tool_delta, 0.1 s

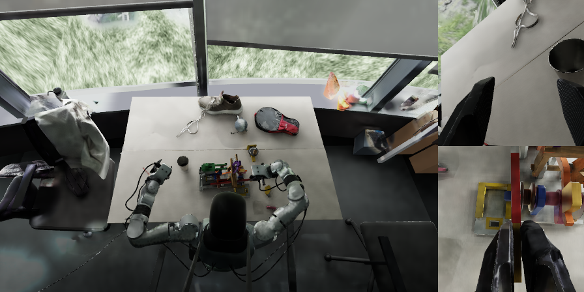R 187 1051 362, -67 74 -8, -12 0 99, 8. L -231 998 413, 21 42 88, 78 47 -42, 53. Camera 1154, 2 89 46, 100 -2 0

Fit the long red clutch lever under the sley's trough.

R500508498499500500492 L500500500500500500501
